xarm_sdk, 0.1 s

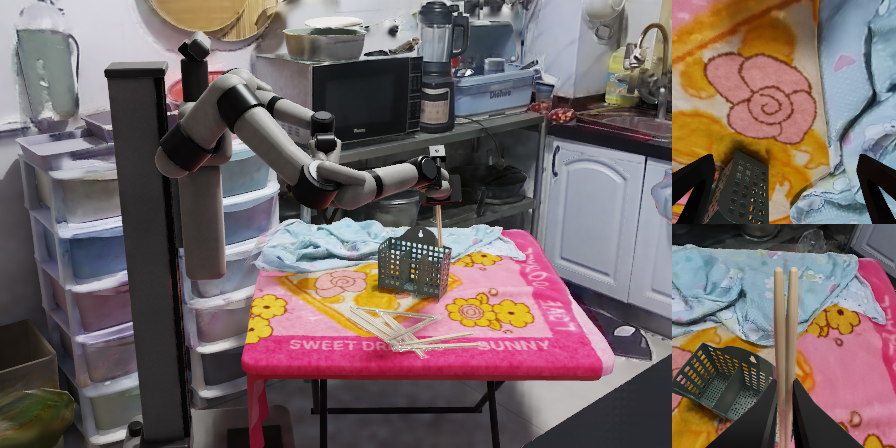R 566 30 271, 21 82 -54, 98 -19 8, 9. L 303 180 189, -1 1 -100, -1 100 1, 89. Camera 37 -1744 871, 14 93 -34, 99 -15 0
right.set_servo_cartesian([565.9, 30.4, 271.3, 171.3, -56.9, 86.1])
right.set_gripper_position(87)
left.set_servo_cartesian([302.8, 179.9, 189.5, 179.5, -0.5, -179.4])
left.set_gripper_position(842)

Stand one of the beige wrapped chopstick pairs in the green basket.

right.set_servo_cartesian([572.5, 35.7, 271.8, 178.1, -60.1, 75.7])
right.set_gripper_position(0)
left.set_servo_cartesian([302.9, 179.9, 189.5, 179.5, -0.4, -179.3])
left.set_gripper_position(841)
